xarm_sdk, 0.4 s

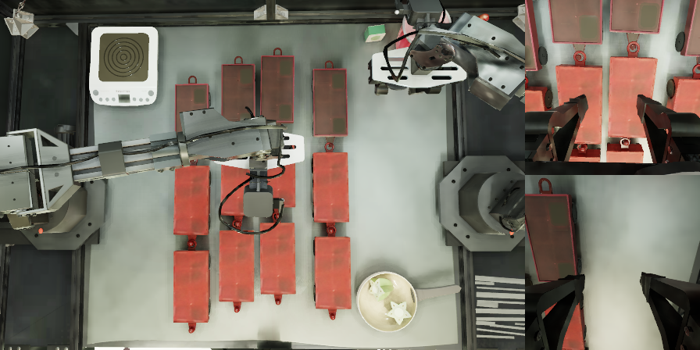R 212 -235 154, 2 3 -100, 1 -100 -3, 54. L 99 15 127, 0 0 -100, 3 -100 0, 53. Camera 2 -6 850, 7 3 -100, 0 -100 -3
right.set_servo_cartesian([211.5, -235.5, 154.2, -178.5, -1.1, 0.5])
right.set_gripper_position(841)
left.set_servo_cartesian([98.7, 14.8, 127.3, 179.9, -0.1, 2.0])
left.set_gripper_position(825)

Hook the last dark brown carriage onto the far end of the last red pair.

right.set_servo_cartesian([208.3, -241.7, 126.8, -179.7, 0.0, 0.4])
right.set_gripper_position(850)
left.set_servo_cartesian([97.4, 18.2, 124.5, 179.9, -0.2, 2.4])
left.set_gripper_position(850)
